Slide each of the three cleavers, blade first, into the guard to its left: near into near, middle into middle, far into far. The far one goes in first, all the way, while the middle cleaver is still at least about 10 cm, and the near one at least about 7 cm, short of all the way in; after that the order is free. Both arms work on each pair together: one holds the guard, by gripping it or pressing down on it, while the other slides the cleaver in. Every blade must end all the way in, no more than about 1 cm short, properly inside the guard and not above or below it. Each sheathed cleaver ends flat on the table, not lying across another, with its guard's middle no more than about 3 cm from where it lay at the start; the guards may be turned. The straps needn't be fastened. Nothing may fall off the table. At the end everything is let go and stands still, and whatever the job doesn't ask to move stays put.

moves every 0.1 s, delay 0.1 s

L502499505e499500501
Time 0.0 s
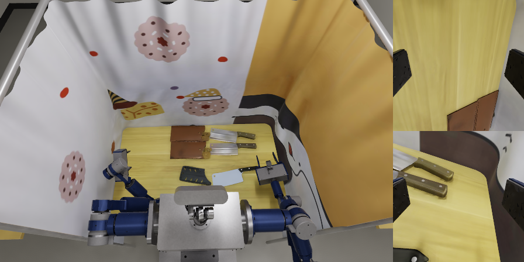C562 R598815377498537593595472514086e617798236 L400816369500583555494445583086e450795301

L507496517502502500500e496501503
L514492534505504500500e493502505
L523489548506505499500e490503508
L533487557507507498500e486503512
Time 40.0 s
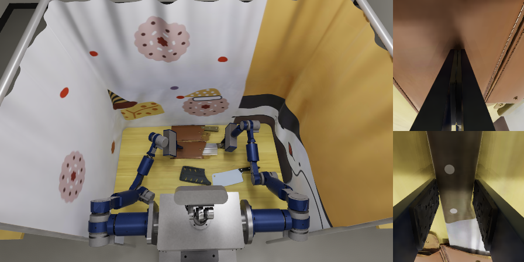C562 R540843405476597508494507400030e578788333 L473843400542588521496479598000e424797318

R486500501
R486500501
R485500501
R485500501
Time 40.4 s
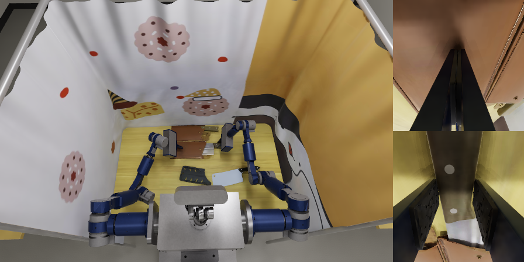C562 R534843405476597508494507400030e574787333 L473843400542588521496479598000e424797318

R486499500
R486499500
R485500501
R486500501
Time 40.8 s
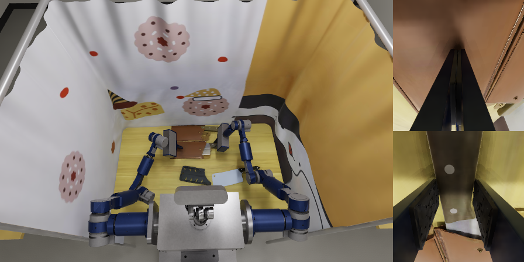C562 R528843405476597508494507400030e571785334 L473843400542588521496479598000e424797318

R492500501
R493500500
R491500500
R490500501
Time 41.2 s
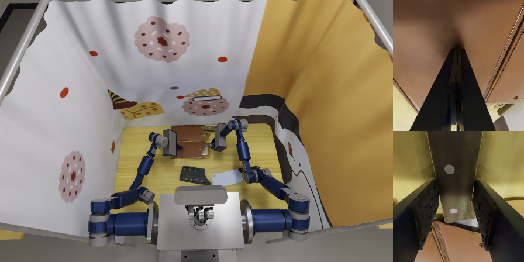C562 R524843405476597508494507400030e569784334 L473843400542588521496479598000e424797318

R491500501
R492499500
R492499500
R493500501
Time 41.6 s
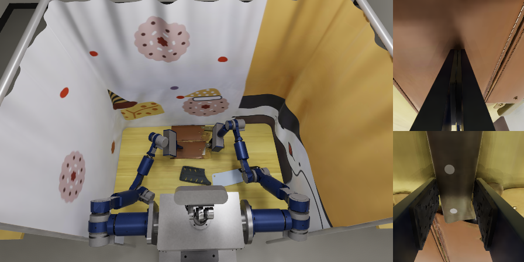C562 R521843405476597508494507400030e567782334 L473843400542588521496479598000e424797318

R494500501
R494500500
R495500500
R495500500
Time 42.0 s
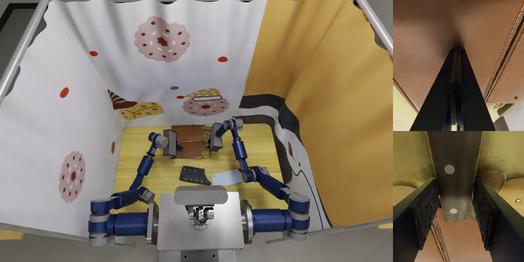C562 R518843405476597508494507400030e565781335 L473843400542588521496479598000e424797318

R495500500
R495500500
R495499501
R495499501
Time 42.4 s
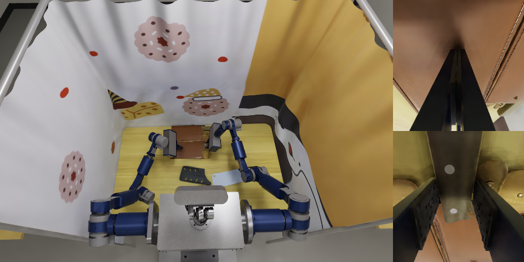C562 R516843405476597508494507400030e564780335 L473843400542588521496479598000e424797318

R495500500
R495500500
R495500501
R496500501
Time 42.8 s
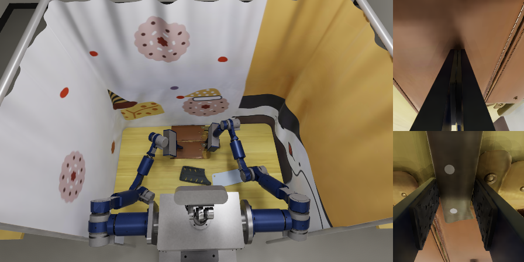C562 R515843405477597508494507400030e563779335 L473843400542588521496479598000e424797318

R498499500
hold
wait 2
R499500500500501500514
R499500500500501500510
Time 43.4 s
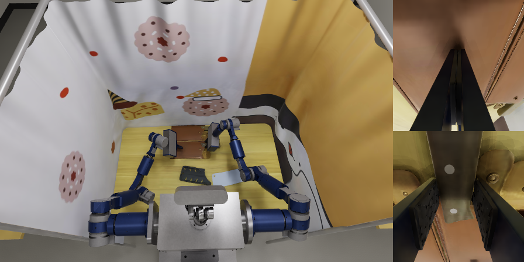C562 R515843406477597508494507400032e563779335 L473843400542588521496479598000e424797318

R498499500500500501505
hold
hold
hold
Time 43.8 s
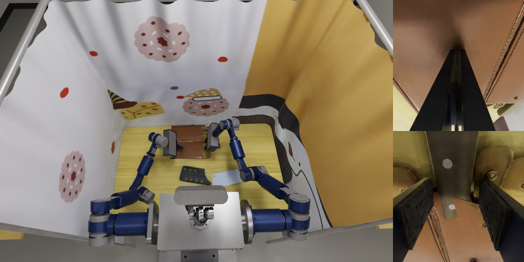C562 R514843405477597508494507400041e563779335 L473843400542588521496479598000e424797318

hold
R500488500 L500495500
R500476500 L500489500
R508474495 L501482491
R516477489 L501477482
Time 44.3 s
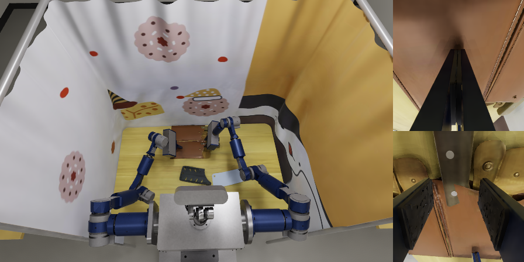C562 R514836405475597509494508400040e563778336 L473841399541589521496479598000e424797318

R510488492 L501488487
R503498498 L501498497
hold
hold
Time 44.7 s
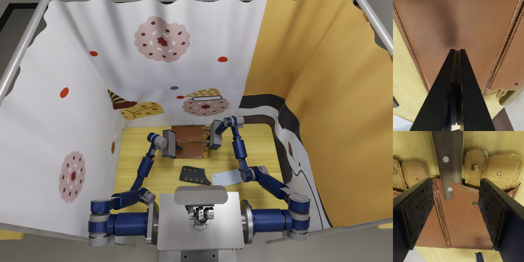C562 R517831403475597509494508400040e564780335 L473836395541589520496479598000e425798316

hold
L502503487499501501500e503505492
L508510455495502501500e511514473
L512514422490502501500e520521453
L511512407487500500500e525520442
L506506415488498499500e523514445
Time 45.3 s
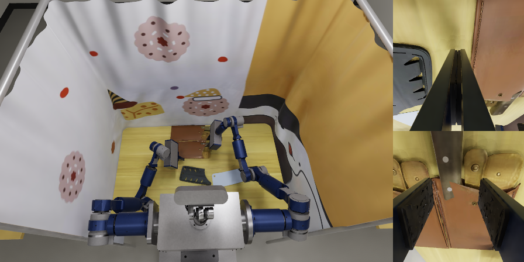C562 R517831403475597509494508400040e564780335 L477840373541591511498489599000e431803305

L502502443491498499500e515507462
L501501477496499500500e506502485
L501500496
hold
